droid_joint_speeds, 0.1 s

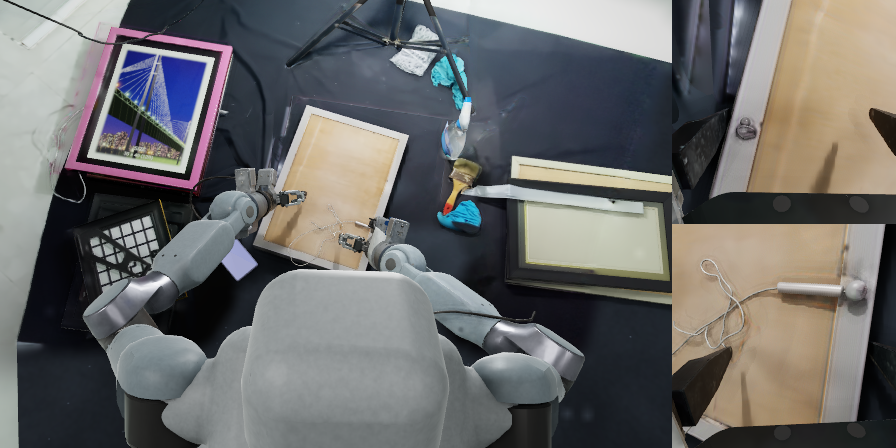R joints -49 63 -29 78 85 -14 29, 411 -49 34, 42 30 -86, -9 -92 -37, 101. L joints 39 -61 23 -62 -76 25 -9, 529 135 44, 46 -35 -82, -4 -93 37, 101. Camera 8 14 1490, 29 0 -96, 4 -100 1

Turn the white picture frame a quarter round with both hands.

[-0.15, 0.21, 0.01, 0.14, 0.02, 0.19, 0.37, 0.00, -0.25, -0.10, 0.09, 0.42, 0.15, 0.02, 0.38, 0.00]
